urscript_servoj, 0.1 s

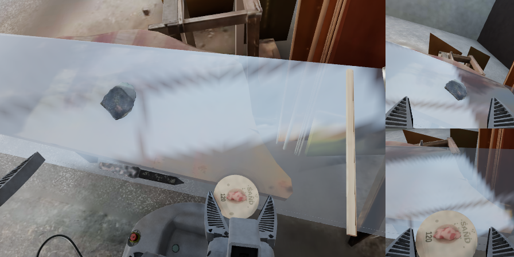R joints -106 -29 -15 -149 37 -48 -38, 405 -131 15, 78 10 -62, 13 -99 0, 108. L joints 141 -18 -10 -167 -18 31 -10, 354 265 161, 93 2 -37, 14 -94 32, 119. Camera 287 -126 544, 43 21 -88, 23 -97 -12
servoj([-1.8540, -0.5029, -0.2570, -2.6013, 0.6481, -0.8433, -0.6684]) # right
rq_move(25) # right
servoj([2.4632, -0.3160, -0.1696, -2.9068, -0.3055, 0.5355, -0.1802]) # left
rq_move(3) # left

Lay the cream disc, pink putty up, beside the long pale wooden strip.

servoj([-1.8596, -0.5011, -0.2752, -2.6034, 0.6361, -0.8375, -0.6761]) # right
